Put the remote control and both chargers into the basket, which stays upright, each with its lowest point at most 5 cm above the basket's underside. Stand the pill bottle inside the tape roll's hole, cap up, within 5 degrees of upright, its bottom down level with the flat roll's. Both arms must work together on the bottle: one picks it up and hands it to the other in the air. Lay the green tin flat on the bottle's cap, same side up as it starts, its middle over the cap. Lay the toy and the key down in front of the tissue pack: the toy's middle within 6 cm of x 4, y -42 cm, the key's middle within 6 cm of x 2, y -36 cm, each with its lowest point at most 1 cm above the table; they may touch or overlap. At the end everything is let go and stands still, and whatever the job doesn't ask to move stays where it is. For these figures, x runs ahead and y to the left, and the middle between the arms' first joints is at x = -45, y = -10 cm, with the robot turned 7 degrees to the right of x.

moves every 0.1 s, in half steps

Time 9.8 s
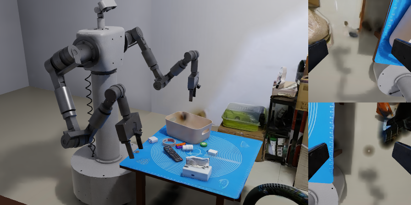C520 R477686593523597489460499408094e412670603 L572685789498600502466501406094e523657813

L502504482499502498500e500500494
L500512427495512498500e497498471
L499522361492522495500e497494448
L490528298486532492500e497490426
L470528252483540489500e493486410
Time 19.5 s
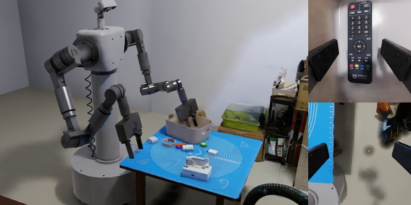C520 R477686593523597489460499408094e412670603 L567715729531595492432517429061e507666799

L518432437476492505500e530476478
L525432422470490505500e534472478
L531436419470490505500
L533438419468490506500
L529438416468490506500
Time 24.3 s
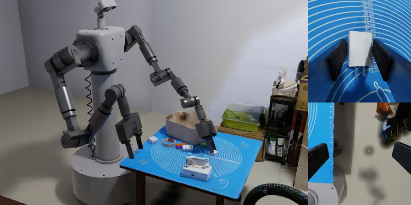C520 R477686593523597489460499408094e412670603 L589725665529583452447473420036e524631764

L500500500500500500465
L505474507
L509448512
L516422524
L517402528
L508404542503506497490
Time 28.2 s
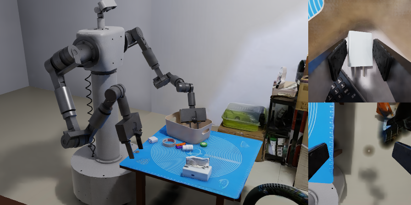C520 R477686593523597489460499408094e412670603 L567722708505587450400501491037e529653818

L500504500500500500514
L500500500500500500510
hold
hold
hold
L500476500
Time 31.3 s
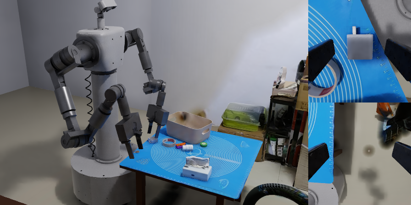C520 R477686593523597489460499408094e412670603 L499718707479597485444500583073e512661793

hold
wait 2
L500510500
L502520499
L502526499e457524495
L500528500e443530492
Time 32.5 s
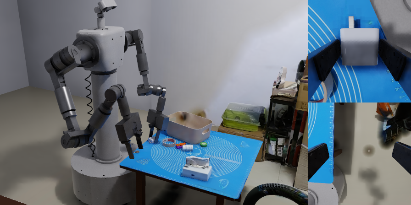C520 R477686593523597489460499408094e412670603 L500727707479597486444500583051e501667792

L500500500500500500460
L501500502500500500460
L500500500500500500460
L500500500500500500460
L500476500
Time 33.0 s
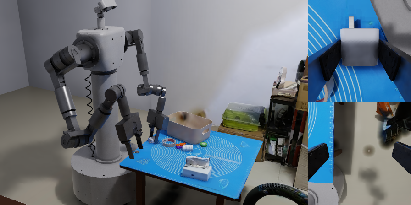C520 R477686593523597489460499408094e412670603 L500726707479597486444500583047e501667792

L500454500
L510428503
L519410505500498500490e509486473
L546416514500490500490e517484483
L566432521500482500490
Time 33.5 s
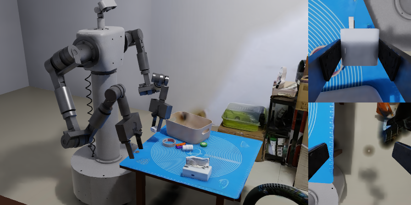C520 R477686593523597489460499408094e412670603 L506707709480597485440500580047e505664789

L579438527500482500490
L580440529500484500490
L582440528500482500490
L582442528500482500490e564464522
L580442529499482498490e568460525
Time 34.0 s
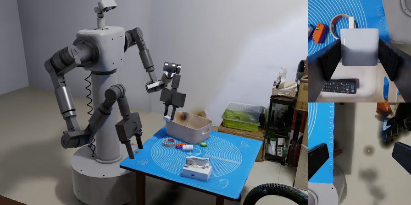C520 R477686593523597489460499408094e412670603 L527692717482597482427499569047e517656791

L583440530499482498490
L580440529500484500490
L580440529500484500490
L563454523500486500490
L547466516499490498490
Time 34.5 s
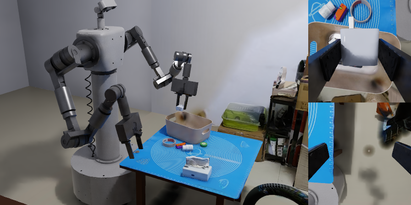C520 R477686593523597489460499408094e412670603 L546677724485597479419500558047e529648794

L524482508e522482513
L508496503e513492510
hold
hold
hold
L502522495499498503490e489510500
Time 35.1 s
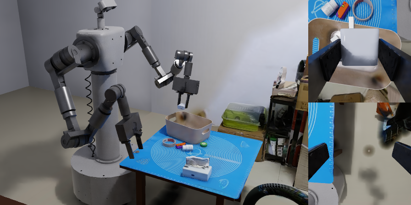C520 R477686593523597489460499408094e412670603 L548677724486597479418501557047e529648796

L508580486497496503490e463538504
L512646487e433566509
L505688502e415576514
L496682519502500499490e416568516
L491626521504502499490e440544511
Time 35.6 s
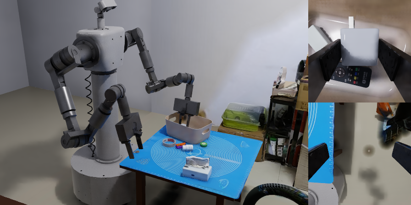C520 R477686593523597489460499408094e412670603 L550712725486597478417500556047e515661798

L493552509e475518503
L498508501
hold
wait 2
L500512500
L500524500
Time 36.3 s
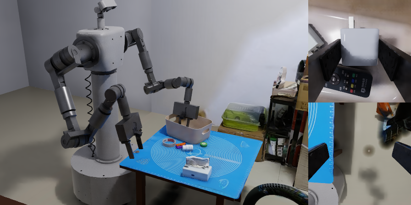C520 R477686593523597489460499408094e412670603 L549720725486597479418501557047e512663799

L500520500
L498520501
L501526502e506502515
L499518503e508498516
L501504502500500500515
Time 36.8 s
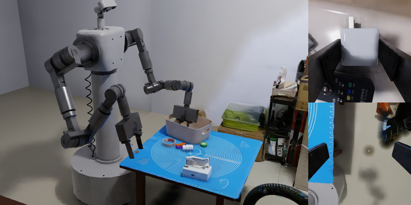C520 R477686593523597489460499408094e412670603 L549725726486597479418500557049e512663801

L500500500500500500515
L500500500500500500511
hold
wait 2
L500476500
L500450500
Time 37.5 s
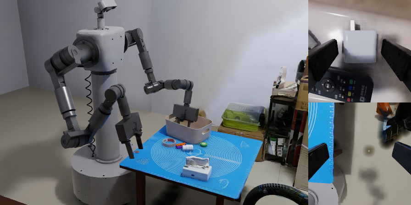C520 R477686593523597489460499408094e412670603 L549722726486597479418500557063e513663800

L502422499
L502402499
L502394499
L502394499
L501394497e543462483
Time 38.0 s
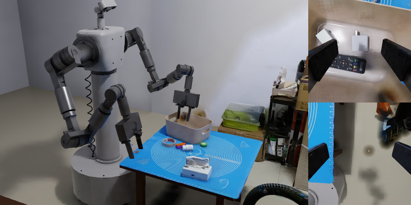C520 R477686593523597489460499408094e412670603 L549699726486597479417500556063e518658796

L501394497e545458484
L502416499
L502438499
L500468500
L500492500
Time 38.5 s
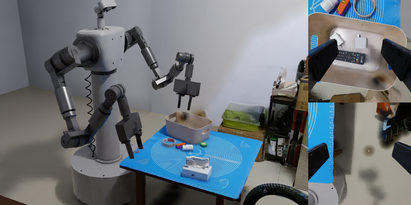C520 R477686593523597489460499408094e412670605 L549680725486597479418501557063e526650792

hold
hold
R503514518501494502500e499506513
R509552572501478508500e492520550
R511594639501460514500e483536599
R507616699502444516500e472540638
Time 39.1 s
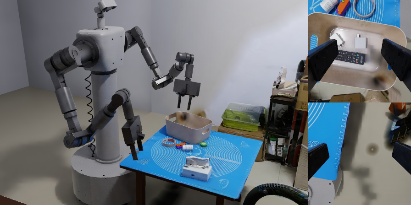C520 R479700613518598493481497402094e409674617 L549680726486597479418501557063e526650792

R495616742504434516500e463534658
R485598759504432511500e456522663
R477570745504436505500e454508651
R478540702504448500500e459498621
R484516629504470499500e475496574
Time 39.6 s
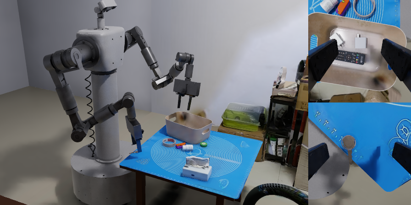C520 R475719668513599504533499405094e400679652 L549680726486597479418501557063e526650792

R494504552502490499500e490498530
R499502509
hold
hold
hold
R501506497500500500460
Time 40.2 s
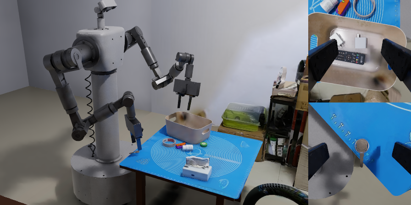C520 R475719675513599505537500407085e399678656 L549680726486597479418501557063e526650792

R500514496500502500460
R500522496500502500470
R500526496500502500487
R501518497500502500494
R500520500
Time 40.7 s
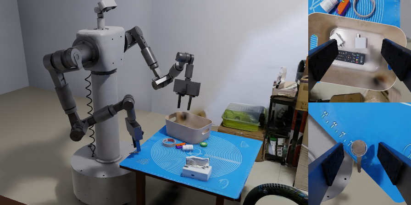C520 R475724673513599505535500406048e397679655 L549680726486597479418501557063e526650792

R500524500e492504484
R499518498e493504483
R499512498
R500514500
R500510500500500500460
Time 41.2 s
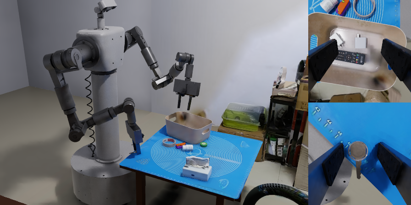C520 R475729673513599505535500406039e395679653 L549680726486597479418501557063e526650792

R500502500500500500460
R500500500500500500471
R500500500500500500474
R500500500500500500474
R500500500500500500474
R498480501
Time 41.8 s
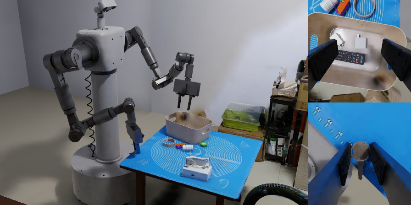C520 R475728673513599505535500406027e396679653 L549680726486597479418501557063e526650792

R498458501
R501452502
R503452501
R501474502
R503492501
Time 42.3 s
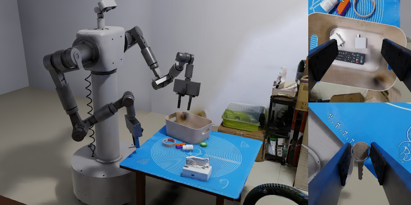C520 R475719673513599505535500406027e400678653 L549680726486597479418501557063e526650792

hold
hold
R512504491498502501490e507500497
R547512467497510499490e534496489
R592516438497522499490e567490480
R626516415497530499490e597482473
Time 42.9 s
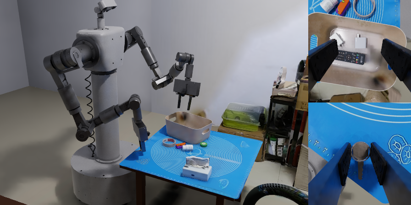C520 R488722664513599502525498403027e409677651 L549680726486597479418501557063e526650792

R644510401497534499490e614472468
R646502400499534498490e620462466
R637492410502532499490e614454468
R617488426502528499490e601452472
R591486447504520499490e577460477
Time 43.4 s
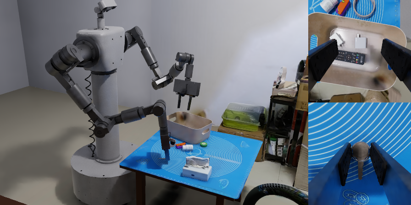C520 R521723642513599498497499400027e436668643 L549680726486597479418501557062e526650792

R554488468502512499490e544474487
R521492488e518490495
R506496500
hold
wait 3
R500510500
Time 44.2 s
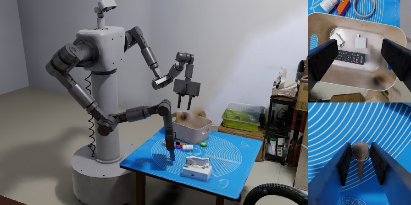C520 R526722639513599498493499400027e441665642 L549680726486597479418501557062e526650792

R500518500
R500522500
R500528500
R500520500501500497490
R500516500e490506487
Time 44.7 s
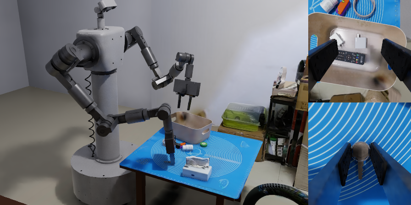C520 R526727640514599499493500400027e439666642 L549680726486597479418501557062e526650792

R498518501e494504485
R499510498500500500522
R499502498500500500522
R500500500500500500514
hold
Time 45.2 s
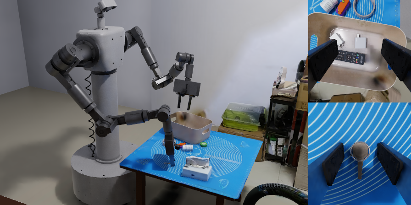C520 R526729639515599499493500400048e439666641 L549680726486597479418501557062e526650792

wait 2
R501478502
R502454506
R512440530503512501505
R518434553506524504505
R524434572508528503509
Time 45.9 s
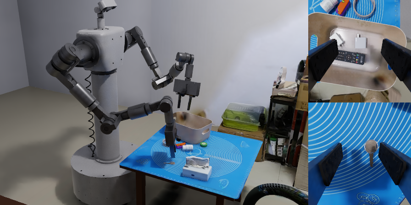C520 R528716647512599500481502402055e445662645 L549680726486597479418501557062e526650792

R527438580508530503508
R526440584510532503510e545460534
R527440582510532503507e544460526
R527440580508530503509
R527440582508530503507
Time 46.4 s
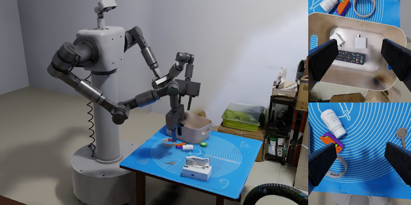C520 R535701668510599505451509413072e456651655 L549680726486597479418501557062e526650792

R527440582508530503509
R527440580508530503507e541448523
R521452565508524503506e534460506
R516464545505516502500
R509482522503508501500
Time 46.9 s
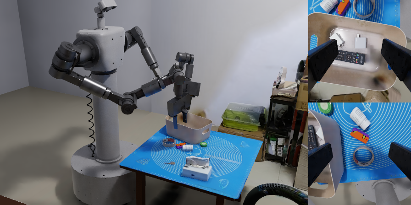C520 R540690683508599508433512427083e464641662 L549680726486597479418501557062e526650792

R503494507
hold
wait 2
R500514500500506500500e497506497
R505544502505522502500e490516491
R508580503510538505500e485526482
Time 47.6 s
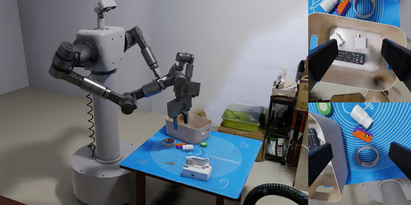C520 R541695685509599511425513436083e463642661 L549680726486597479418501557062e526650792

R503606503513550506500e476536477
R496612501514552508500e473536476
R494598500512546508500e477530479
R494562500508530505500e486518486
R496524500503510501500e492510495
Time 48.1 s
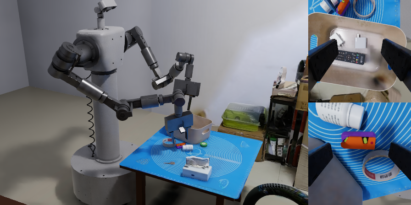C520 R540717685508598517406513469083e458649657 L549680726486597479418501557062e526650792

R500506500
hold
hold
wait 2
R501510502
R501518504
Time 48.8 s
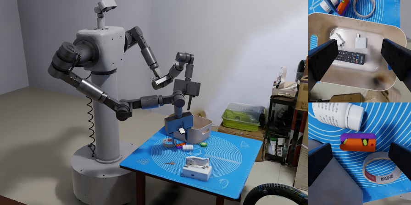C520 R541718685508598517406513469083e458649657 L549680726486597479418501557062e526650792

R501524504503498501500
R503528503e507498484
R503524503e506500483
R503520501500498500500
R503520501
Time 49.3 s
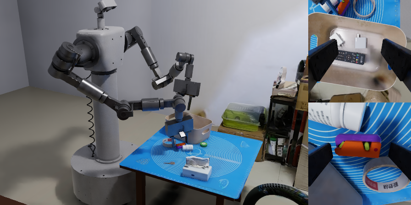C520 R541725687508598518406513468083e459649654 L549680726486597479418501557062e526650792

R505514502500498500487
R508506503500500500487
R507500502500500500460
R502500499500500500460
R500500500500500500460
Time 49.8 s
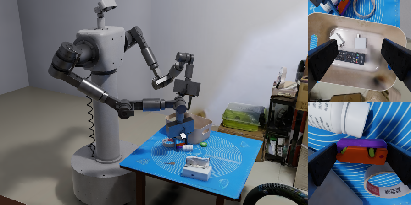C520 R542727686507598518406513467067e460648654 L549680726486597479418501557062e526650792

R501500502500500500460
R500500500500500500460
R497482499
R496466495
R490448480497492503490e509498473
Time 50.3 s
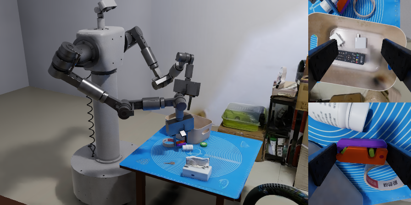C520 R541721686506598518407512466067e460648653 L549680726486597479418501557062e526650792

R485438467496486506490e519488460
R487438449494480507490
R483444444495476508490
R488456453497482508490
R493470464496488506490
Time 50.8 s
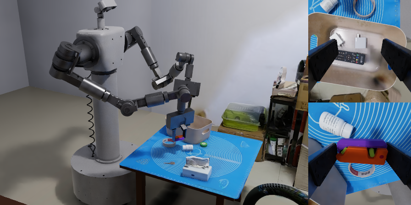C520 R537708675497599514413505450067e465644645 L549680726486597479418501557062e526650792

R496484484497494503490
R499496496
hold
hold
R497510471e496506480
R484534397501496502490e481524434
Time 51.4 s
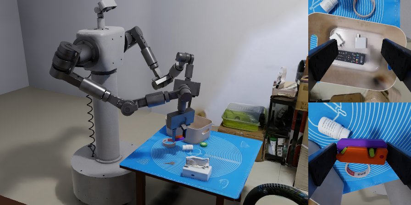C520 R537707672496599514414504448067e466643643 L549680726486597479418501557062e526650792

R461558316498492505490e461540389
R436568276496490506490e441546364
R428558292495492504490e434540373
R443538359497496503490e450524414
R474516439e478508466
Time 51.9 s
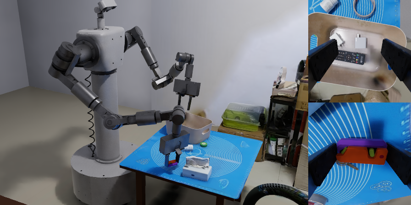C520 R523721624491599511419499442067e453652614 L549680726486597479418501557062e526650792

R496504489
hold
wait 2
R500510500
R500520500
R500524500
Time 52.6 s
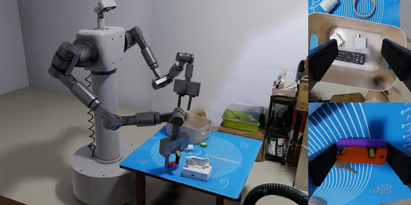C520 R523723623492599511419500442067e452653614 L549680726486597479418501557062e526650792

R500522500
R498514501500500500518
R498504501500500500518
R500500500500500500512
hold
